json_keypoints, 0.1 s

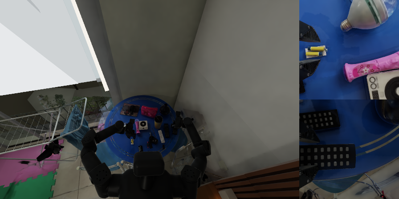R 560 -297 67, 26 -4 -97, -17 -99 0, 46. L 429 169 65, 6 0 -100, -7 -100 0, 38. Camera -54 -2 1260, 65 0 -76, 2 -100 2
{"right": {"points": [529.3, -291.2, 182.4, 565.5, -264.2, 66.5, 554.4, -329.1, 66.5]}, "left": {"points": [421.2, 170.0, 184.5, 426.6, 140.7, 64.8, 430.4, 198.2, 64.7]}}

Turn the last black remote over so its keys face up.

{"right": {"points": [528.9, -290.6, 153.9, 560.9, -285.5, 37.9, 557.4, -305.8, 37.9]}, "left": {"points": [419.6, 169.2, 156.1, 424.0, 140.4, 36.3, 427.9, 196.6, 36.2]}}
